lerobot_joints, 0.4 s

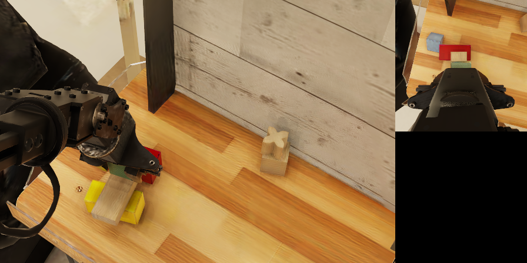R joints 17 -3 46 0 30 5, 257 77 80, 30 7 -95, 21 -98 -1, 27. Camera 19 -168 620, 48 31 -82, 54 -84 0
{"j1.pos": 17.1, "j2.pos": -3.0, "j3.pos": 45.9, "j4.pos": -0.1, "j5.pos": 29.8, "j6.pos": 4.9, "grip.pos": 53}

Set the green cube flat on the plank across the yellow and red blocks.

{"j1.pos": 18.4, "j2.pos": 0.0, "j3.pos": 46.5, "j4.pos": -0.6, "j5.pos": 26.5, "j6.pos": 6.2, "grip.pos": 0}
